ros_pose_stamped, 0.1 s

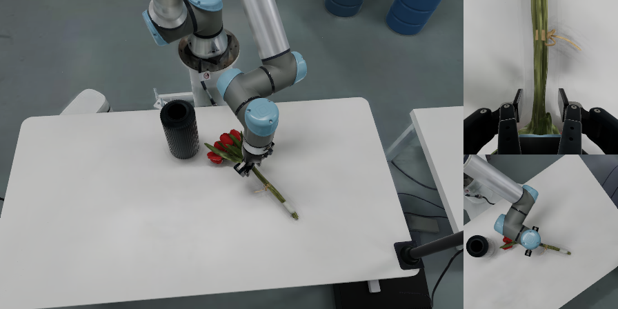R 422 357 48, 0 0 -100, 92 -40 0, 46. Camera 825 457 976, -40 -17 -90, -41 91 1
pose: {position: {x: 0.4217, y: 0.3574, z: 0.0479}, orientation: {x: -0.836, y: -0.549, z: 0.001, w: 0.001}}
gripper: {position: 0.0463}

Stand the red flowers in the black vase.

pose: {position: {x: 0.4216, y: 0.3555, z: 0.0376}, orientation: {x: -0.836, y: -0.549, z: 0.001, w: 0.001}}
gripper: {position: 0.0461}
